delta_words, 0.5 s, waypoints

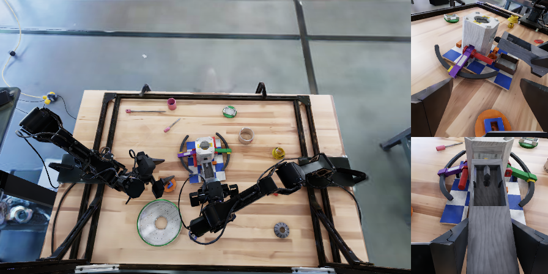R 28 956 243, -16 61 78, 98 1 19, 42. L -145 926 292, 79 45 42, 54 -16 -83, 79. Camera 1024, 1 91 42, 100 -1 0

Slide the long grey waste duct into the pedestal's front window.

R down 3 away 6 tipaway 0 close 42 L right 0 tipaway 0 open 1
